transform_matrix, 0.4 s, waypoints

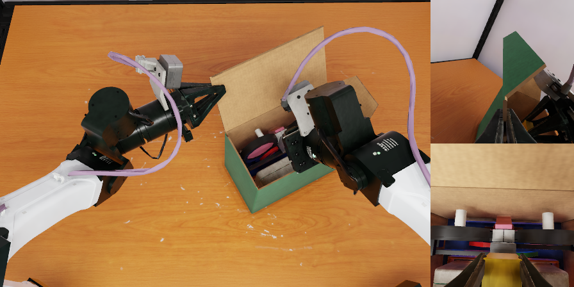R 307 -136 157, 53 28 -80, 47 -88 0, 26. L 348 1 247, 47 -88 0, -78 -42 46, 2. Camera -7 -6 850, 40 2 -92, 0 -100 -2
right matrix: 0.709 0.471 0.525 0.307 0.377 -0.882 0.283 -0.136 0.597 -0.003 -0.803 0.157; gripper: 0.026
left matrix: 0.410 -0.783 0.468 0.348 0.214 -0.416 -0.884 0.001 0.886 0.463 -0.003 0.247; gripper: 0.002

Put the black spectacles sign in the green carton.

right matrix: 0.725 0.472 0.501 0.309 0.387 -0.881 0.271 -0.133 0.569 -0.003 -0.822 0.137; gripper: 0.000
left matrix: 0.411 -0.783 0.467 0.348 0.214 -0.415 -0.884 0.001 0.886 0.463 -0.003 0.247; gripper: 0.000
